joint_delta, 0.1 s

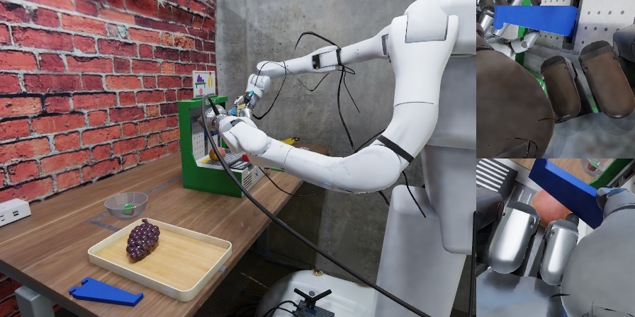R joints 24 -36 -90 -62 134 -57 -19, 620 14 212, 15 98 -8, 20 5 98, 26, tips -18 -139 246, -18 -176 248, -3 -137 150, 18 -140 143, 34 -152 127. L joints 57 23 0 -104 26 -20 -10, 561 87 245, 22 -83 -52, 95 7 29, 75, tips -55 123 240, -56 211 239, -19 146 142, 0 150 131, 19 159 122. Camera 42 970 418, 45 -85 -28, -88 -47 0

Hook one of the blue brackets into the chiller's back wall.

R499502499503498500501474t500501500i500500500r500500500 L500500500500500500500503t500500500i500499500r500500500
